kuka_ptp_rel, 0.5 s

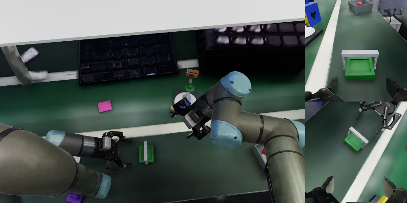R joints 72 -104 130 -109 -68 37, 374 -134 164, 1 40 -92, 82 53 23, 86. L joints 68 -63 149 -198 -139 -116, 325 60 44, -6 -79 -61, -100 8 -1, 86. Camera 72 2 1024, 43 -5 -90, -11 -99 0

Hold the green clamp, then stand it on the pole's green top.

R: PTP_REL {A1 -6.58, A2 12.27, A3 13.63, A4 -11.75, A5 15.75, A6 9.35}
R: GRIP(85.7)
L: GRIP(85.8)
